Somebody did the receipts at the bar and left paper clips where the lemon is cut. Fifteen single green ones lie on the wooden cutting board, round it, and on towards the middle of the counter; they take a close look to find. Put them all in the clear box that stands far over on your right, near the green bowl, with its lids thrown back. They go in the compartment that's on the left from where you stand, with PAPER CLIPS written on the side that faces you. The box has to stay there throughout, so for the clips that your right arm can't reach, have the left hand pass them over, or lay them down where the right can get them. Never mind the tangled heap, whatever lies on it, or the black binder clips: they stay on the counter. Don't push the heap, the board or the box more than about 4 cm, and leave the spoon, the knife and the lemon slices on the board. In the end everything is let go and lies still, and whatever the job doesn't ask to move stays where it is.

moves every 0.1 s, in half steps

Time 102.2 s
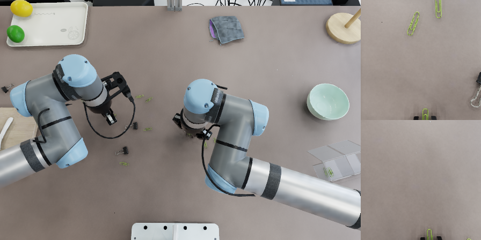C570 R510695307500600500586500448018 L439695322500600500556500417018

R498498500500500500489 L500500500500502500489
R498498500500500500489 L500500500500502500489
hold
R498482500 L500490500500500500495
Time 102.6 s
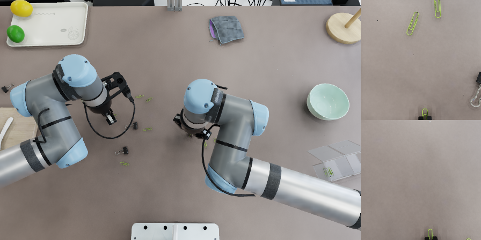C570 R510695307500600500586500448007 L439695322500600500555500416007

R498466500 L500478500
R514430495500494500500 L504450498500494500500
R532400491500488500500 L508422498500490500500
R581394477500480500500 L531408487500478500500
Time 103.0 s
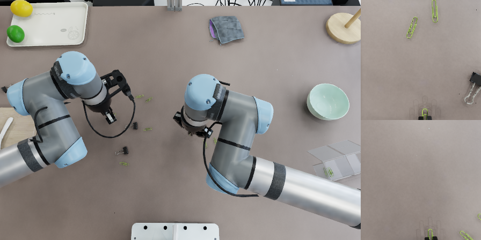C570 R511688306500600500587500450007 L440690321500600500556500417007

R627396463500476500500 L557402476500468500500
R668418451500470500500 L592416460500458500500
R694438442500466500500 L624432449500452500500
R710456437500462500500 L646456436500446500500
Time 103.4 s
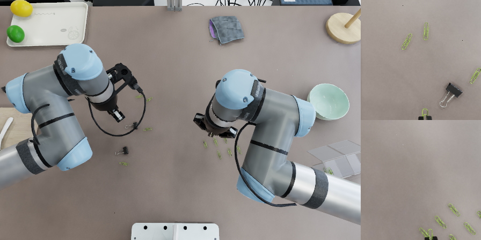C570 R529677301500600500592500461007 L450680317500600500568500427007

R718468435500460498500 L659474431500442500500
R719474433500456500500 L665488427500436500500
R721478433500454500500 L669496427500434500500
R721478433500454500500 L669504427500430500500
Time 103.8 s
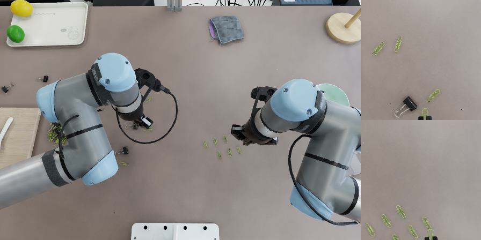C570 R555674293500600500597500477007 L469678309500600500584500446007

R721478433500452500500 L669506425500428500500
R721478433500454500500 L669506425500428500500
R721478433500454500500 L669506425500428500500
R721480433500456500500 L671506425500430500500
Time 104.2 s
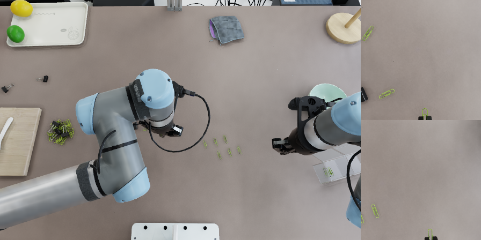C570 R582672285500600500600500496007 L490679300500600500596500473007

R721480433500456500500 L671508425500432500500
R719484433500458500500 L669516427500434500500
R717490433500460500500 L669522427500436500500
R688522442500464500500 L653540434500442500500
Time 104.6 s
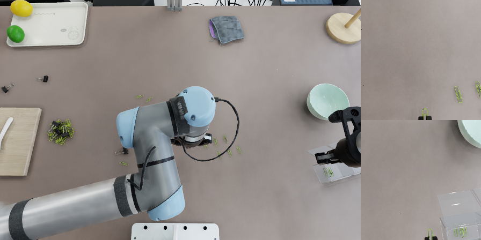C570 R608670278500600500599500514007 L510681292500600500600500501007

R658550452500468500500 L640554440500446500500
R611586465500476500500 L604568454500454500500
R573610477500484500500 L573576467500462500500
R541604486500490498500 L543568480500474500500
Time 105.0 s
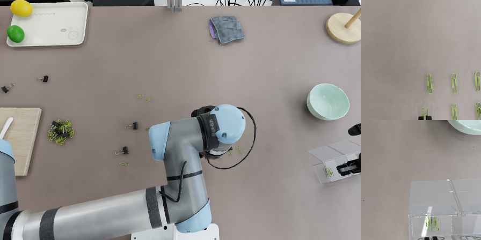C570 R623678273500600500597500525007 L524688286500600500598500520007

R524590491 L524556489500482500500
R510562496 L512538496500490500500
R506538498 L506522498
R502522498 L504512500
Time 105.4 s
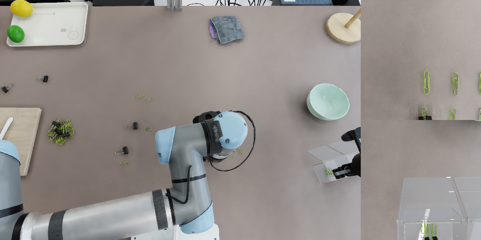C570 R624687273500600500596500526007 L526694285500600500597500526007

R502512498 L502506500
R502508498
R502504498
hold
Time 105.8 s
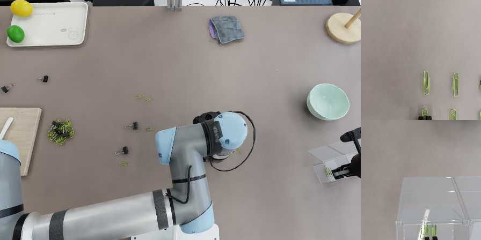C570 R625688273500600500596500526007 L526694285500600500597500526007

hold
hold
hold
R500498500500500500511 L500498500500500500511
R500496500500500500511 L500496500500500500511
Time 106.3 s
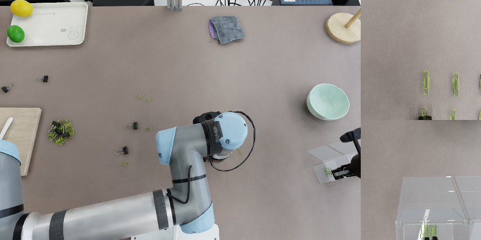C570 R625688272500600500596500526007 L526694285500600500596500526007

R500482500500500500511 L500486500500500500511
R500466500500500500511 L500476500500500500511
R496428502 L496446504500492500505
R494396502 L492420508500486500500
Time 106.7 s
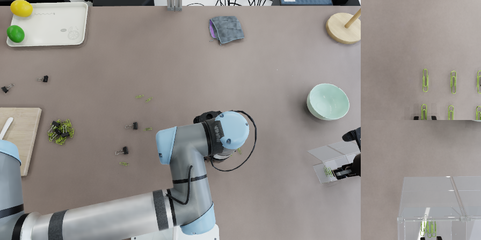C570 R625685272500600500596500526018 L526692284500600500596500526018

R456392510 L467406533500472500500
R419398515 L444402556500460500500
R367430525 L415420586500446500500
R327460533 L394438606500436500500
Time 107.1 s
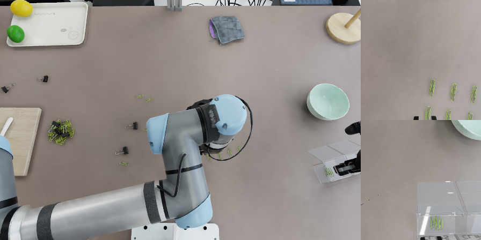C570 R616673274501600500596499526018 L521680290501600500591499541018

R297486538 L379460621500428500500
R281502541 L369476631500422500500
R273512541 L363488636500416500500
R269516541 L361492638500412500500
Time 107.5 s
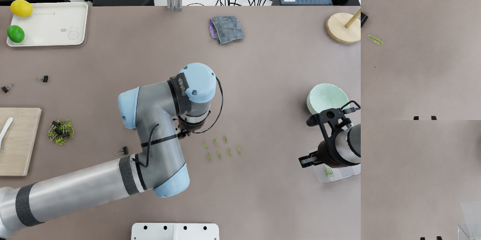C570 R591672279500600500596500527018 L506677305500600500574499567018

R269520541 L362496640500410500500
R269522541 L362496640500408500500
R267522541 L362498640498408500500
R267522541 L360502640498408500500
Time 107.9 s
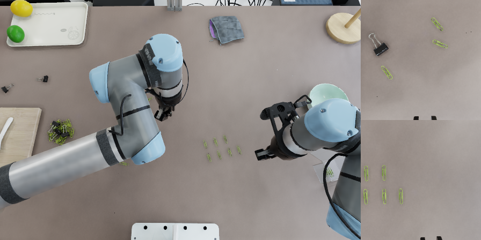C570 R564675284500600500596500527018 L491676322500600500544499590018

R271524541 L365508634498412500500
R273528541 L371514627500414500500
R299536536 L388524609500420500500
R323544533 L404532592500424500500
